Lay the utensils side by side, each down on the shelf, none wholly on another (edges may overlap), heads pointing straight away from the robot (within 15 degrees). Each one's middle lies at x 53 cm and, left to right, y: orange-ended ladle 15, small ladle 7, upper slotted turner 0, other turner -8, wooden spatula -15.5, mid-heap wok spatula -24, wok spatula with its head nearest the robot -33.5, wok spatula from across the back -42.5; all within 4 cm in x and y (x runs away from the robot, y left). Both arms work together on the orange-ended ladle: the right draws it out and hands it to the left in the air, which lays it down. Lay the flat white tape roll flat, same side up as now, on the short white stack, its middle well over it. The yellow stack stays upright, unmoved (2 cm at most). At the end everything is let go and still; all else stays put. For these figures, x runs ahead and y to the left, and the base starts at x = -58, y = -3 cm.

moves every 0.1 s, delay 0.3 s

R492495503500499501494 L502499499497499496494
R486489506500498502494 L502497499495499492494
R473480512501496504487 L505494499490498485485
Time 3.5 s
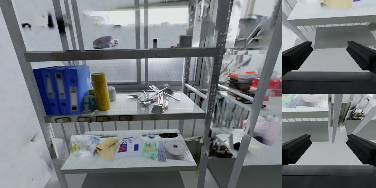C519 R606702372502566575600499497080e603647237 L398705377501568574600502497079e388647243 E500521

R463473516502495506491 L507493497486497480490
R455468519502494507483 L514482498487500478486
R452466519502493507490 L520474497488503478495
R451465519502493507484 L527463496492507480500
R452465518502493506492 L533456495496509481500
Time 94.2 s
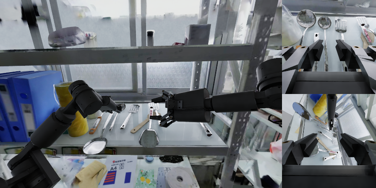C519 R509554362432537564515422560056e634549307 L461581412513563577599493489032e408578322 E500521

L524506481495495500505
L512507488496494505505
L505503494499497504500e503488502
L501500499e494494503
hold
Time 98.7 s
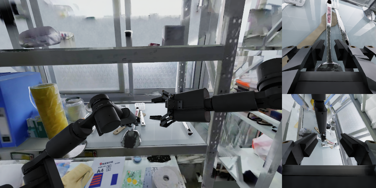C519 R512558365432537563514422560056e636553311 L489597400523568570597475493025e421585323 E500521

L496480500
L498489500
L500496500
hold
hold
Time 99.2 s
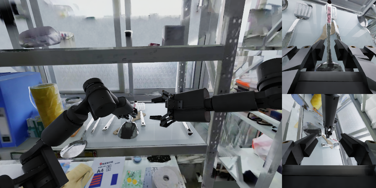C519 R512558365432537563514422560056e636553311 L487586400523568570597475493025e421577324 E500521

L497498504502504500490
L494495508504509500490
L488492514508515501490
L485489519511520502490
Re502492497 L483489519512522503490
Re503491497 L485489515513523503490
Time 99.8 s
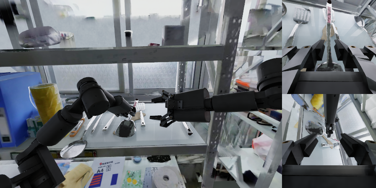C519 R512558365432536563514422560056e636553311 L486584402527566570596476486025e418578324 E500521

L488490508514522505490e471515494
L491492503514521507490e478513494
L496494496515520509490
L498495490516519510490
L499496488516519510490
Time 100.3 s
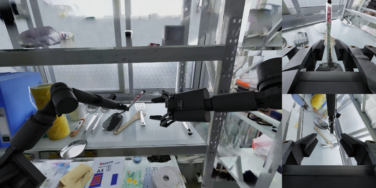C519 R512558365432536563514422560056e637551310 L478578410553552567580495440025e396586323 E500521

Re503491496 L499497488516518510490
R496504506e499493499 L499497488517518511490e485505494
R492506512 L499496488517519511490e488503495
R489510515 L499496487516519510490
R488511516 L499496487516518510490
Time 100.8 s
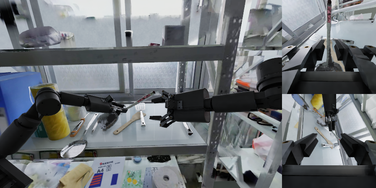C519 R512558366432536564515422560056e637550309 L477576405567544559550531419025e384588320 E500521

R488511517 L499496488516518510490
R488511517 L498495488516519510490
R488511516 L498495488515518510490
R488511516 L499496489515516510490e503492503
R489510515 L500497492511512507490e506497503
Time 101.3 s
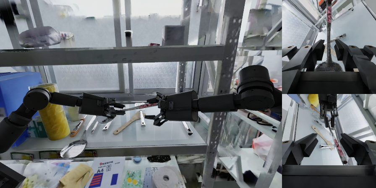C519 R507563374432536564515422560056e632553312 L477574398578542546510564424025e378587319 E500521

R490509513 L500497494506508504490
R494505507 L500498497503504502490
R498502502
hold
hold
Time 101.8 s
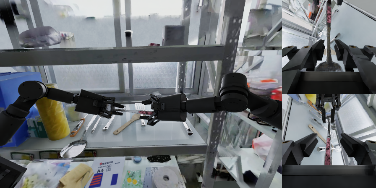C519 R501567382432536564515422561056e627556315 L476573394582544536485578439025e378583319 E500521

hold
R495503505
R490506511
R487508513
R486509513
R486507512
R487507511
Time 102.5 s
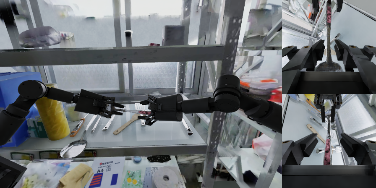C519 R498569385432536564515422560056e624558316 L476573394582544536484578440025e378583320 E500521

R488506510
R490506509
R494503505501500500460
R498501501501500499460
R500500500500500499460
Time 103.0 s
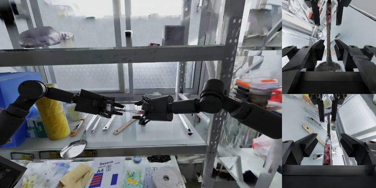C519 R492573391432536564515422561056e617560318 L476573394582544536484578440025e378583320 E500521

R500500501500500500473
R500500501500500500476
R501500500500500500476
R500500500500500500476
hold
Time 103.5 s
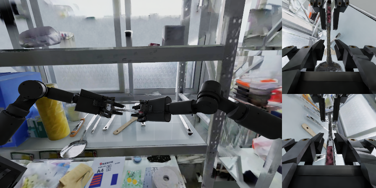C519 R491574392432537564514422560025e615561319 L476573394582544536485578439025e378583320 E500521

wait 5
L500500500500500500525
L500500500500500500525
R508503506 L496496495500500500523
R515505511 L492491490499499500507
R519506518495506504490 L490490489e498502498
R519507522490512508490 L490490489e500503499
R515506523487516511490 L495494493
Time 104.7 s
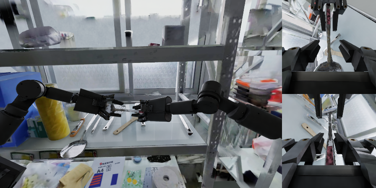C519 R493574393432537564513421560025e616561319 L476571392582544536484579440049e378583319 E500521

R511505522485519512490 L499499498
R509505521485519512490
R508505521485519512490
R509505522485520513490
R509505521485520513490e472502502 Le506505501
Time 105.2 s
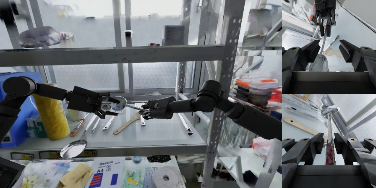C519 R502578405444541572544441568025e614563319 L473567389582544536484578440049e377583319 E500521

R513506519486520513490e476503501 L500502502497498498500e508507501
R517509516486520513490 L501505503493495497500
R525512514488520513490 L501510506487490495500
R530513511490521514490 L502512508483487493500
R538516508492523513490 L502515508481486492500
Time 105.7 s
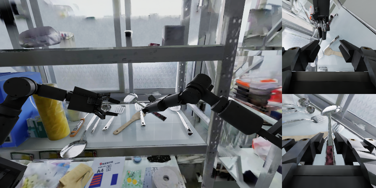C519 R508581416461550578579475556025e602563320 L473568389582544537487576436049e379584319 E500521

R543519506492523513490 L502515509480486492500
R542520505494521512490 L502515509480485492496
R539519504495520511490 L502515509480485492500e517510502
R528517502496514507490 L502516509480485492495e519509502
R518516501497508504490 L502515509479485492500
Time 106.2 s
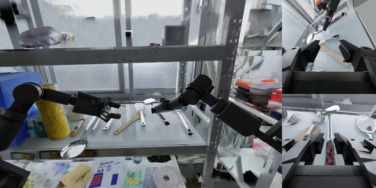C519 R526589420480556581598505520025e602566320 L474575393578547541515550415049e382588319 E500521

R508515501499504502490e500514499 L502514508481486493500
R502513501e499514499 L502514508482487493500
R500508500500500500515 L501510506487491495500
R500503500500500500515 L500507504492494497500
R500500500500500500514 L500503502496497498500
